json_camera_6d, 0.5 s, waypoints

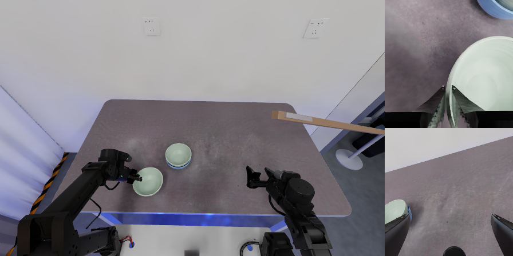R 251 160 647, -27 -45 85, 91 16 38, 89. L -258 225 784, 37 31 87, 89 14 -43, 6. Camera 822, 2 -66 -75
{"right": {"position": [0.251, 0.160, 0.647], "rotation": [0.304, -0.877, -0.372, 0.913, 0.157, 0.376], "gripper": 0.089}, "left": {"position": [-0.258, 0.225, 0.784], "rotation": [0.258, -0.939, 0.228, 0.893, 0.141, -0.428], "gripper": 0.006}}

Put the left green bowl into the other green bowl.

{"right": {"position": [0.251, 0.160, 0.647], "rotation": [0.304, -0.877, -0.372, 0.913, 0.158, 0.376], "gripper": 0.089}, "left": {"position": [-0.186, 0.118, 0.788], "rotation": [0.442, -0.876, 0.192, 0.784, 0.273, -0.558], "gripper": 0.000}}
